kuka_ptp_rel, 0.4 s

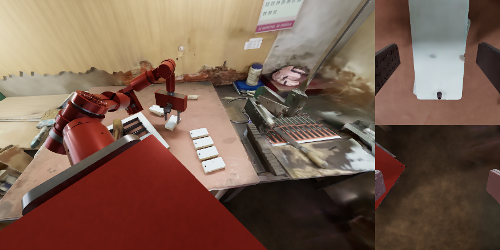R joints 165 -53 -104 -111 85 149 18, 369 -404 144, 22 4 -97, 61 -79 10, 94. L joints -127 -45 120 -118 -71 120 104, 388 468 48, -11 -5 -99, -42 91 0, 73. Torso joints 578. Base. Head 46 47. Camera 95 42 559, 48 48 -74, 71 -70 1

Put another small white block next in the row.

L: PTP_REL {A1 2.21, A2 0.12, A3 0.13, A4 -0.29, A5 1.68, A6 -1.41, A7 0.74}
L: GRIP(32.0)
